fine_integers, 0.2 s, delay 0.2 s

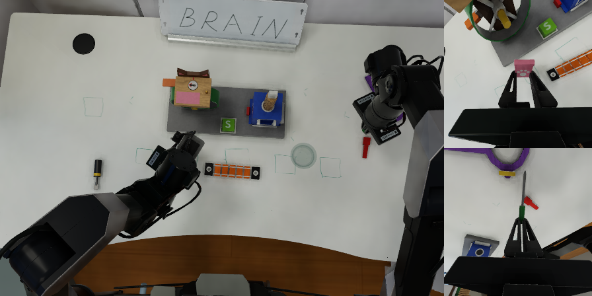R 401 -312 76, -9 -8 -99, -88 -47 12, 9. L 336 109 74, 64 -15 -76, -48 -84 -24, 29. Camera 195 14 951, 17 1 -99, 3 -100 0
40090,-31192,7576,25969,-15572,-616,906,33556,10914,7362,-27672,8581,-10768,2896

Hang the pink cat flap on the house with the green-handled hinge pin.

40085,-31081,7866,27887,-12794,-720,0,33556,5488,6372,-27477,6679,-13027,0
